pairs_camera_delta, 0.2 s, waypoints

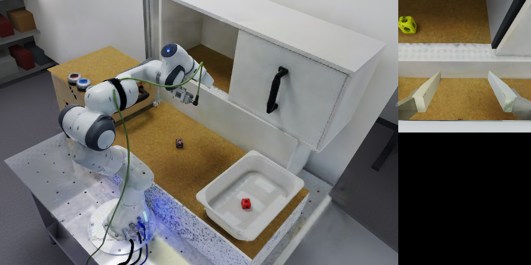R 19 -230 1574, 40 25 88, 75 46 -48, 78. Camera 1177, 6 -76 -65

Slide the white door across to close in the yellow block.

position x=+82 y=+53 z=-73 rotation rx=+4.1 ry=+4.0 rz=-1.9 grip=+1
